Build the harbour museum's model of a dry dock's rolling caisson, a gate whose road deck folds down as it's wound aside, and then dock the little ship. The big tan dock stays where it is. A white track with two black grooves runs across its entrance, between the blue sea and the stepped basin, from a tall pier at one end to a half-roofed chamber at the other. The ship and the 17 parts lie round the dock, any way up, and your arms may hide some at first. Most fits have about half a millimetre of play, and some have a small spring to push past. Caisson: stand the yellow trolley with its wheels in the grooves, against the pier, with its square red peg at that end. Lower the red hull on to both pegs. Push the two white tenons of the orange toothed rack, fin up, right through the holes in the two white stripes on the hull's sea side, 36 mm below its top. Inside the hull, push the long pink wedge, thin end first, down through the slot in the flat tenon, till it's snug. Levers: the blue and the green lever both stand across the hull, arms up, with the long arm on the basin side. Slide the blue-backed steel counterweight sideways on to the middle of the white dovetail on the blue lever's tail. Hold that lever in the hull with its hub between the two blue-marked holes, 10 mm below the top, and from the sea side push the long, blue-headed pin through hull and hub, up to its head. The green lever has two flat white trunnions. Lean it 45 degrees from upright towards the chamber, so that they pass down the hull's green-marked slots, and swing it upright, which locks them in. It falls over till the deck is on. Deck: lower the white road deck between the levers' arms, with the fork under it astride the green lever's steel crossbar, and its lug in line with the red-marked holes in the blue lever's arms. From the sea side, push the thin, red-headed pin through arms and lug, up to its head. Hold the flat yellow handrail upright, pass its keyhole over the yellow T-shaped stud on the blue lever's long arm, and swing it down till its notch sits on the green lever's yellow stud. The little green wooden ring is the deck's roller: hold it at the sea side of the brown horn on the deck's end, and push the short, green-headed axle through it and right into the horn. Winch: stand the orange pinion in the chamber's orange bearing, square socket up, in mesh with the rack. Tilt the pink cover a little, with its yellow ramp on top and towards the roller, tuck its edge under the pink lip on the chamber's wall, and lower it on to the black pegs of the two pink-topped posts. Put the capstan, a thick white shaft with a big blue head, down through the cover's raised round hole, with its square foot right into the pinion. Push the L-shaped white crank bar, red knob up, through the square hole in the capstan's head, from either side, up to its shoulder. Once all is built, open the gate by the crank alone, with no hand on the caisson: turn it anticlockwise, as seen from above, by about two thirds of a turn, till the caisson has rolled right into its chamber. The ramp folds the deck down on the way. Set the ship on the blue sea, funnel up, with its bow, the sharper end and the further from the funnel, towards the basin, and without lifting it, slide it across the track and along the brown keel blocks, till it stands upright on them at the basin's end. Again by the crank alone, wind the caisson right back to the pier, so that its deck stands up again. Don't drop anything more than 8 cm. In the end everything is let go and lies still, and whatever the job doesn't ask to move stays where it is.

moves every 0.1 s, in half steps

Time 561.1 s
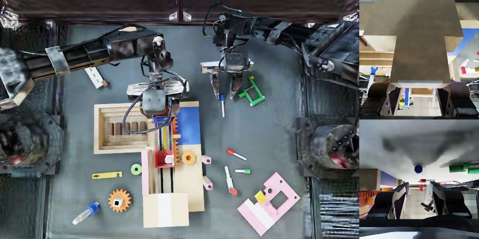C584 R537665287503550414600499503036 L488648264502572430600501504044

L499496523
L499496522
L501496521
L500496519
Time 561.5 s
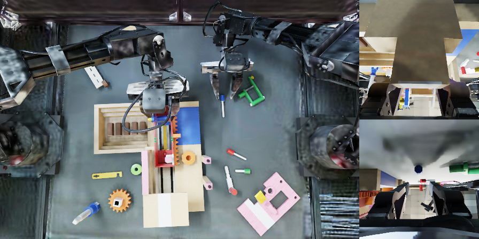C584 R537665287503550414600499503036 L488648265502572430600501504044

L500496519
L500496519
L500496519
L500496519
L500496519
L500496519
L500496519
L500496519
L500496519
L500496519
L500496519
L500498513
L500498506500498500490
L500500500
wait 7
L500498500508500499490
L500498500519500500490
L500494500525500500490
L500492500525502500490
